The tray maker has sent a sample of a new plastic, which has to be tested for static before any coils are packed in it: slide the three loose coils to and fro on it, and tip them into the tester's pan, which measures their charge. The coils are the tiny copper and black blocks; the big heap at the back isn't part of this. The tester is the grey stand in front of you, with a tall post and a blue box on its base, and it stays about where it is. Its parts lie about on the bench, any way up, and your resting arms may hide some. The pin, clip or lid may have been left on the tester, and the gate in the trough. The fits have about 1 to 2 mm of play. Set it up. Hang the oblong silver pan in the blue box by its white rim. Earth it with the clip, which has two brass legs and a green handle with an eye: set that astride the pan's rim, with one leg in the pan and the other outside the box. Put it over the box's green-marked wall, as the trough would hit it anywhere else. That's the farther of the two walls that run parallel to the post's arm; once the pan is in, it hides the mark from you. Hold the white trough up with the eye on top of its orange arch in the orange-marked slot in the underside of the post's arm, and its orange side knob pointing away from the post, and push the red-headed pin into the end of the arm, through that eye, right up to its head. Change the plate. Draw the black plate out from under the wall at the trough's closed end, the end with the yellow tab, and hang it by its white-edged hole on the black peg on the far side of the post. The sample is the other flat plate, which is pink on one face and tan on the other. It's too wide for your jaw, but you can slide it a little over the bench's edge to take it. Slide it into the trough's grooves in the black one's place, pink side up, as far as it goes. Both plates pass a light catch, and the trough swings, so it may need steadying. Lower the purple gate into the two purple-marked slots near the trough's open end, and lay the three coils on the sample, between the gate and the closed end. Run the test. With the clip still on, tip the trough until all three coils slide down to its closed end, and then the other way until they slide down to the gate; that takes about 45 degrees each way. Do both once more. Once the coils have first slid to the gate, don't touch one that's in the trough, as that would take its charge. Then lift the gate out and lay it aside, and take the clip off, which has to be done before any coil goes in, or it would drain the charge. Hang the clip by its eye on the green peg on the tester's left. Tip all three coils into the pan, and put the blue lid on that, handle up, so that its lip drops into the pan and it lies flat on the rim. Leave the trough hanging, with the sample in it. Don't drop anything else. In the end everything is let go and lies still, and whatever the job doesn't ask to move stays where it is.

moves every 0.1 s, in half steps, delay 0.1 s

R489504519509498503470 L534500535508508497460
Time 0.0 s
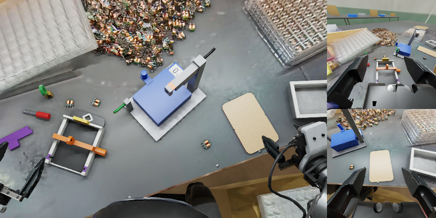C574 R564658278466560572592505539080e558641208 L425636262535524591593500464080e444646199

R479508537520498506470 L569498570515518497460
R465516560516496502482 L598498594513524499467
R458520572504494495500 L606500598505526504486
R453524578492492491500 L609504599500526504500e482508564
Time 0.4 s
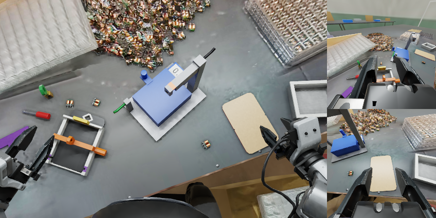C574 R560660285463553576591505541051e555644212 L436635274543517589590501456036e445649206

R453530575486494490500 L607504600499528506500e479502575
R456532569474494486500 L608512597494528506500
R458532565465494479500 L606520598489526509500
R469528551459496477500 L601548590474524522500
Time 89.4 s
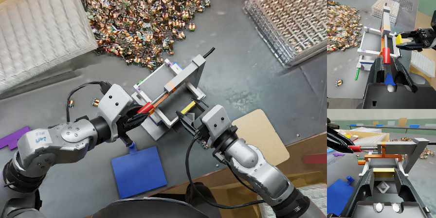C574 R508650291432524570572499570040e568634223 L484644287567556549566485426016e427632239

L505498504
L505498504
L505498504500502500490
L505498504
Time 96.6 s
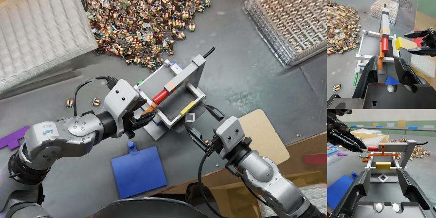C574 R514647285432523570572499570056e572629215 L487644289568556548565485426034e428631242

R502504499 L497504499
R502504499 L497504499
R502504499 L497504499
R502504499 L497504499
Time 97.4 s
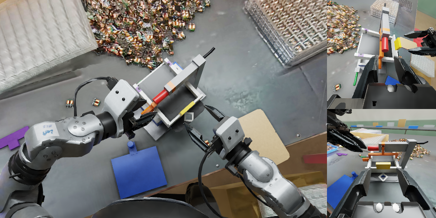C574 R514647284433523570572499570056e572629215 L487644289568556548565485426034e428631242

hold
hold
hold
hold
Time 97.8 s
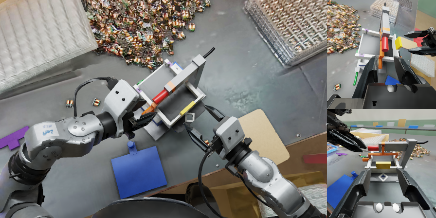C574 R514648284433523570572499570056e572629215 L487644289568556548565485426034e428631242

hold
hold
hold
hold
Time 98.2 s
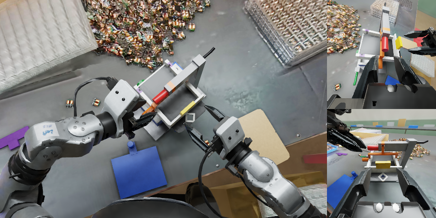C574 R514648284433524570572499569056e572629215 L487644289567556548565485426034e428631242

hold
hold
hold
hold
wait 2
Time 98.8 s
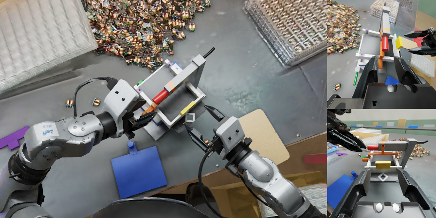C574 R514648284433524570572499569056e572629215 L487644289567556548565485426034e428631242

hold
hold
hold
hold
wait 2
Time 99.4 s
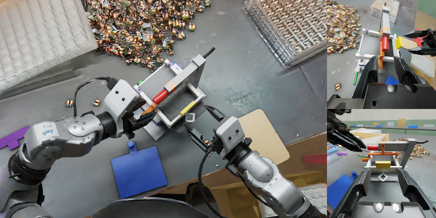C574 R514648284433524570572499569056e572629215 L487644289567556548565485426034e428631241

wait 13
R513508480482502516469 L493500493507498493500
R525516458464504533468 L485502484516498488500
R533518448452508547481 L478496481525498484500
R532510453453508552500 L479486485531498482500
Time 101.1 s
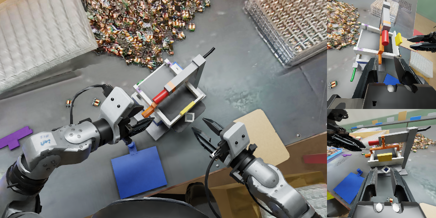C574 R516651279431527567572517567026e573627210 L485647286569553549566482427034e426633235

R526508462456510554500 L480484487534500483500
R522510467457510556500 L480482487534500483500
R514512474459512558500 L480484484534500483500
R509516480460512559500 L480486480534500483500
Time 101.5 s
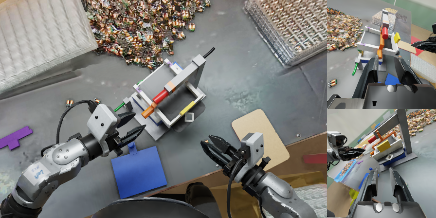C574 R520653271427522564564555553025e573623204 L480648282573538557566485426034e425635219

R500518486461514561500 L478490476534500486500
R494522487460514564500 L474496474534498490500
R487522494464514566500 L475506476532498501500
R482522502468516565500e459552491 L476514477530496509500
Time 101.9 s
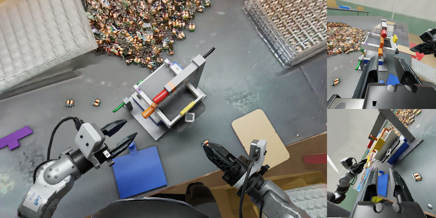C574 R520656269427510567542584534025e570627201 L475649278574522564566491426034e427636206

R475522509471518566500e447558491 L495520496522498519500
R472522511473520565500 L511522514513498525500
R474518512478516555500 L526522522505500523500
R475516506483512547500 L524524518499500520500
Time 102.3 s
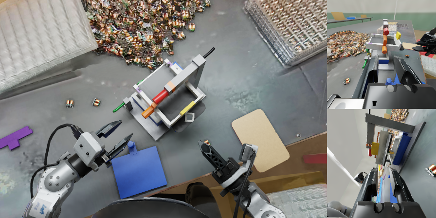C574 R516659271435494575510598516025e562636200 L473651279570521568569507428034e430637203

R474508512490504528500 L529518515498502511500
R471502518494500516500e464526507 L533516514498504504500
R471498518496498505500e467522504 L532514513
R474498515 L525516510
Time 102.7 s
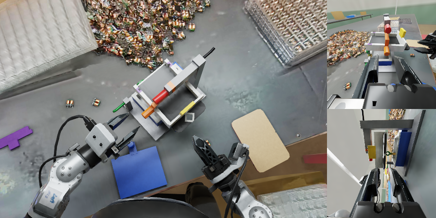C574 R513660275440488579495599511025e557640202 L477653284569525568568512428034e430640209

R484500508 L518512503
R487496501 L512506497
R489496498 L510504494
R491496497 L507500493
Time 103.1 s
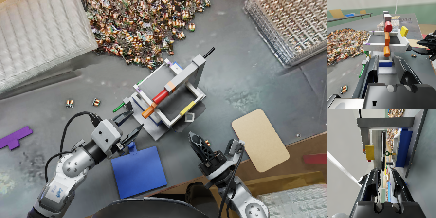C574 R511660276439490579496599510025e554642202 L479655285569526568568511427034e431641211

R491496497 L508500495
R491496497 L508498495
R491496497 L507500493
R491496497 L507500493
R491496497 L508498495
R491496497 L508498495
R492496498 L507498493
R493498497 L507498493
R494498499 L507498493
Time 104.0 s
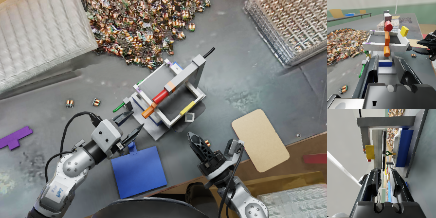C574 R511660276439489579496599510025e554642202 L479655285568526568568511427034e431641211

R496498498 L508498495
R497498499 L508498495
L507500493
L507500493
L507498493
L507498493
L508498495
L508498495
L507498493
L507500493
L507500493
L507498493
R489500509501498502500 L516504502501500502500
R481498519 L523506509
R481502519 L525508510502500503500
R486506516 L523512506
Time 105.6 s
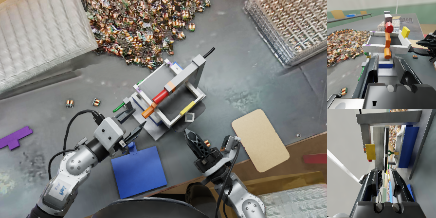C574 R508659278438487578494599511025e553643204 L480655287568526569569512428034e432642213

R490506514 L520510506
R491504513e477512505 L520508506
R492504510e475510502 L518506503
R495504510 L517504501
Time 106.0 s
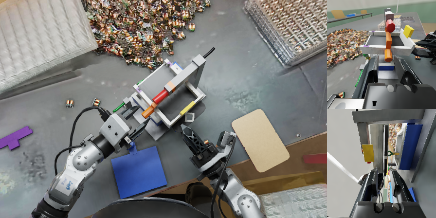C574 R506658281438487578493599511025e551645206 L483656289567526569569512429034e433644215

R498508508 L517502501
R497504509 L517502501
R494502509 L517504501
R497502507 L513502499
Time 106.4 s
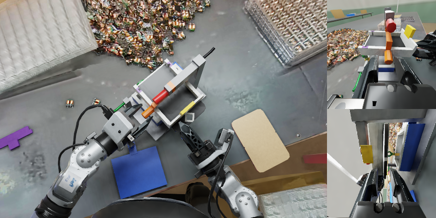C574 R505659282438488578494599511025e548646207 L484657290567527569569512429034e434645217

R498502504 L512500497
Re490504499 L509498496
Re490504499 L509498496
L508498495
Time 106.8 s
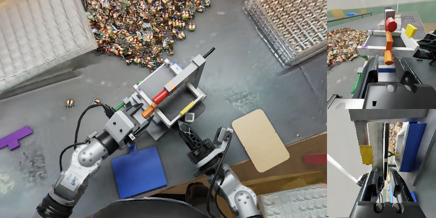C574 R504658283438488578493599511025e548646207 L484657291567527569569512429034e434645218

R502506499 L510498494
R502506499 L510498494
R502506499 L510498494
L510498494
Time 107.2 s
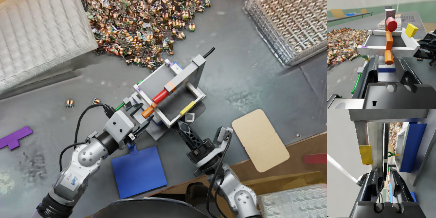C574 R504659283438488578494599511025e547647207 L484657291567527569569512429034e434645218

L510496494
L510496494
L508496495
L508496495
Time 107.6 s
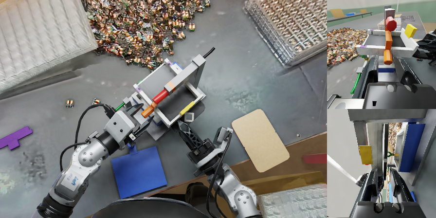C574 R505659283438488578494599510025e547647207 L485658291567527569569512428034e435645218

L508496495
L508496495
L505496497
hold
hold
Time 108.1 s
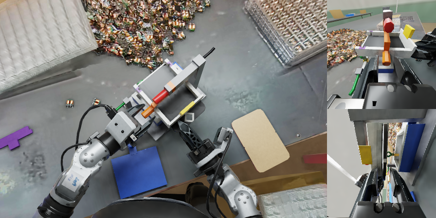C574 R505659283438488578494599510025e547647207 L485657290568527569568513428034e435645217

hold
hold
R500500500501500502476 L500500500499500498466
R500500500501500502476 L500502500499500498466
R500500500500500500488 L500502500499500498479
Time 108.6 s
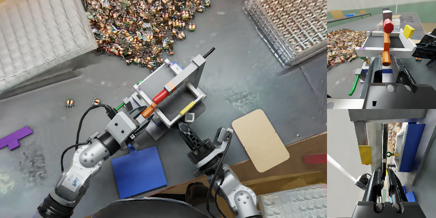C574 R505659283438488578494599511009e547647207 L486657290568526569568513428018e435645217

L500502500500500500485
L500500500500500500485
L500502500500500500485
R502498496
R506500494
R511500488
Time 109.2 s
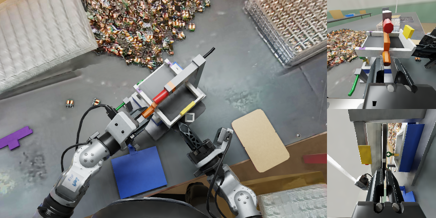C574 R505659283439488578494599510005e547646207 L486657290568526568568513428016e435645217

R517502482
R532504465
R542504454
R551504446
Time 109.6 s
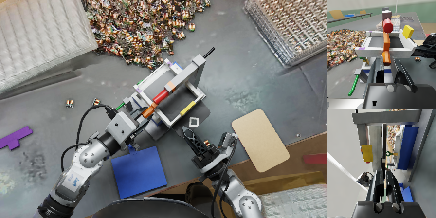C574 R509660279439488578494599511005e549645204 L486657290568526568568513428016e435645217

R551504446
R553504445e515476464
R553506445e512476466
R536504463
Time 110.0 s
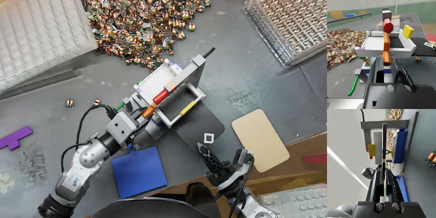C574 R517661269439488578494599510005e553640197 L486657290568526568568513428016e435645217

R532504468
R532504468
R537504465500498500496
R525502477
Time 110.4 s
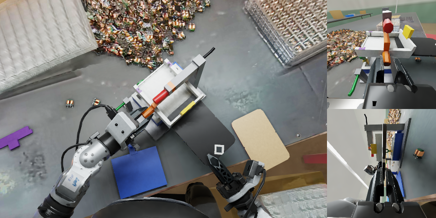C574 R523662263438488578494599511005e555637194 L486657290568526568568513428016e435645217

R520502480
R521502482
R523502480
R521502484
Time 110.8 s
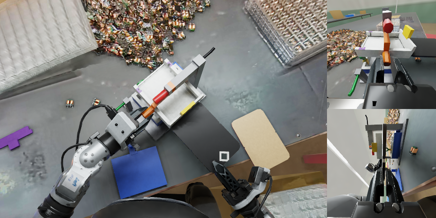C574 R526662259437488577493599510005e556635192 L486657290568526568568513428016e435645217

R519504485
R519504485
R521504484
R520504487
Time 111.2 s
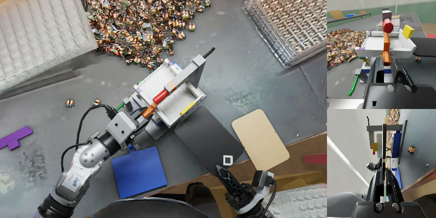C574 R528662257437487577493599511005e557634192 L486657290568526568568513428016e435645217

R516504492
R511502495
R509502496
R508502497
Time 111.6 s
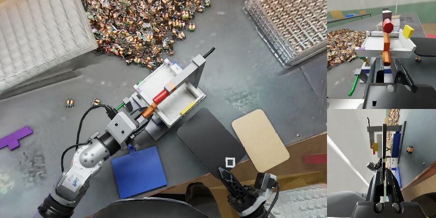C574 R529663256437487577493599511005e557634192 L486657290568526568568513428016e435645217

R508502497
R508502497
R508502497
R508500497
R508500497
R506500498
R506500498
R506500498
R506500498
R506500498
R506500498
R504502500
hold
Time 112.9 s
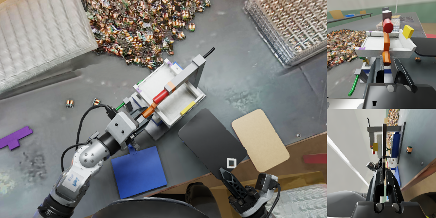C574 R529663256437488577493599511005e558633191 L486657290568526568568513428016e435645217

hold
hold
hold
R539488532501498494496
R576476563502494489496
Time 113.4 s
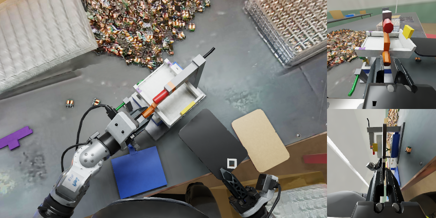C574 R530663256437488577494599510005e559633193 L486657290568526568568513428016e435645217

R606466587503494486496
R611466591501498487496
R604464588504494476496
R593462585506490465496e540470600
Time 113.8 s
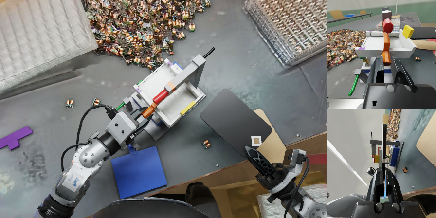C574 R546658270432493573503599512005e569630206 L486657290568526568568513428016e435645217

R563466572508482450496e532464584
R540472558508478442496
R521472548511474436496
R510472546513472435496
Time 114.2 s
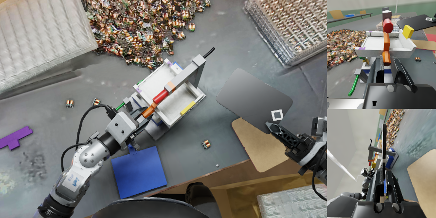C574 R556652282424511564529594519005e575624220 L486657290568526568568513428016e435645217

R504474543513472432496
R501472542515472431496
R501470542516472433496
R502470544516472433496
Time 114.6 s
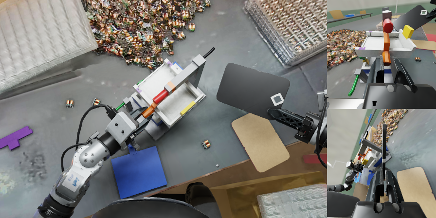C574 R556648289422537551557575533005e577616228 L486657290568526568568513428016e435645217

R503470546516472433496
R503472546515472431496
R501474549515472431496
R499476553515474431496
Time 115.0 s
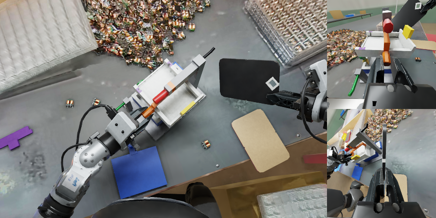C574 R555644296432561541572546551005e576609236 L486657290568526568568513428016e435645217

R481482570514476434496
R460490583512478438496
R436502596509484451496
R433510603508494461496
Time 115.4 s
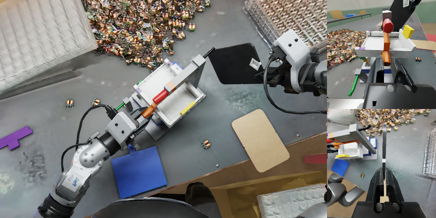C574 R547641308450579535572516568005e569605249 L486657290568526568568513428016e435645217

R442510592507498474496
R458500579509500480496
R478490543510502486496
R480484510509504492496
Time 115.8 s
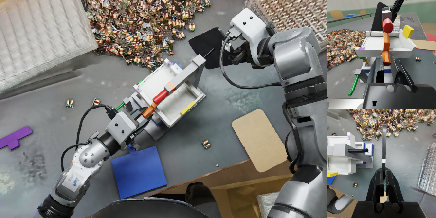C574 R535645320460585533570506571005e556605262 L486657290568526568568513428016e435645217

R483478496511502495496
R476472496510500501496
R483470506510500501496
R491470513510502501496
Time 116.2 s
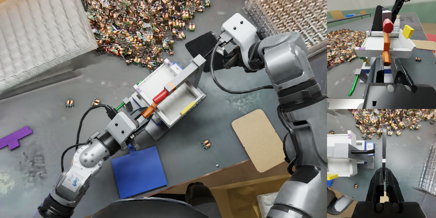C574 R533647318462587533571504571005e556606262 L486657290568526568568513428016e435645217

R498472516510502501496
R496472517510500501496
R498472516510500501496
R498472516510500501496
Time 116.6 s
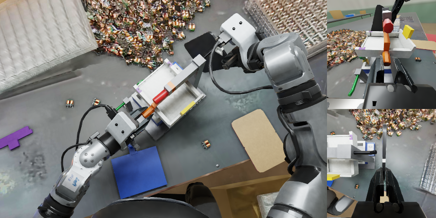C574 R532646318462586533571504570005e556607262 L486657290568526568568513428016e435645217

R498472516509502499496
R498472516509502499496
R498472516509502499496
R496472517512500500496
R496472517512500500496
R495470518512500500496
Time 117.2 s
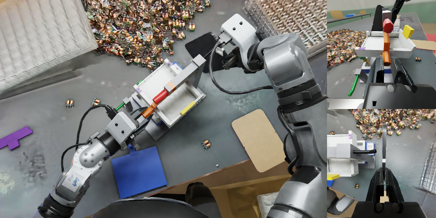C574 R532647318463587533571504570005e556607262 L486657290568526568568513428016e435645217

R499470517510500501496
R499472517510500501496
R499472517510500501496
R499472517510502501496
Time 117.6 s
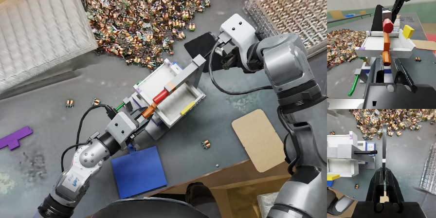C574 R532646318462586533571504571005e556607262 L486657290568526568568513428016e435645217

R499472517509502499496
R501472516509502499496
R501472516509502499496
R496472517510500501496
